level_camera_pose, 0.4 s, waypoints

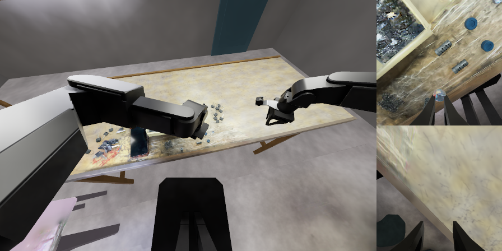R 368 403 261, 0 100 0, 41 0 91, 31. L 20 422 195, 1 100 0, 87 -1 -49, 9. Base. Camera 497, 0 86 51, 100 0 0
R592601315500600500541500591031 L505606299501600500587499451009 B500500500

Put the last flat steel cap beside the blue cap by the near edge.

R592601315500600500541500591032 L533607303501600501572500430003
